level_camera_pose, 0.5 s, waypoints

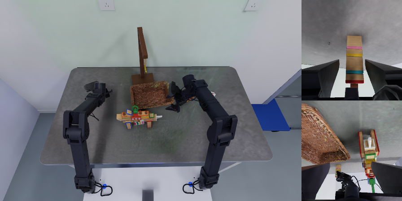R 103 787 507, -69 72 5, -10 -3 -99, 78. L -348 889 642, -31 70 64, -90 1 -44, 45. Camera 955, 1 83 56, 100 -1 0
R526697377431572505490497401078 L413722410469570564410501456045

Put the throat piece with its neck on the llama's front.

L411724412468570563411500455001
